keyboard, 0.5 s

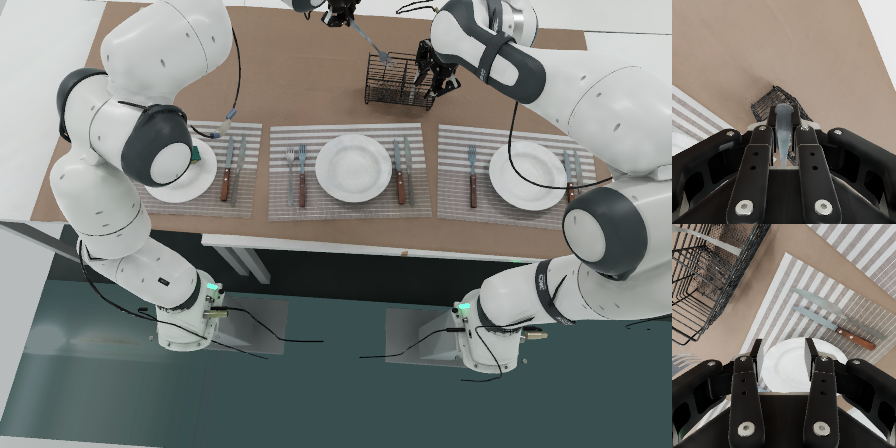R 218 802 649, -22 98 2, 47 12 -87, 41. L 33 733 795, 15 94 31, 64 -34 69, 14. Camera 1022, 0 94 35, 100 -1 0

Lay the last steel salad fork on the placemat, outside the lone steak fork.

R> a47 r27 w40 k4 e14 j3 x1 L> a33 f10 s23 k10 q16 l6 x14
